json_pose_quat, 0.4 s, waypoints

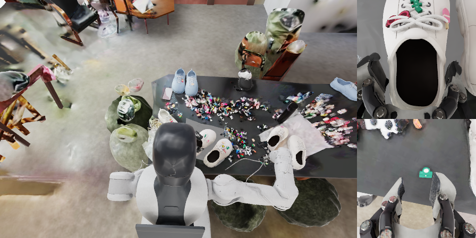R 289 -643 52, 22 6 -97, 25 -97 -1, 45. L 395 -165 60, 53 -52 -67, -70 -72 0, 99. Camera -152 -37 1364, 51 2 -86, 3 -100 0
{"right": {"position": [0.289, -0.643, 0.052], "rotation": [0.017, -0.986, -0.123, -0.114], "gripper": 0.045}, "left": {"position": [0.395, -0.165, 0.060], "rotation": [0.155, 0.847, -0.343, 0.377], "gripper": 0.099}}

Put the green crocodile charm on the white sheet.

{"right": {"position": [0.339, -0.530, 0.128], "rotation": [0.055, -0.964, -0.247, -0.078], "gripper": 0.050}, "left": {"position": [0.394, -0.165, 0.060], "rotation": [0.154, 0.847, -0.342, 0.376], "gripper": 0.059}}
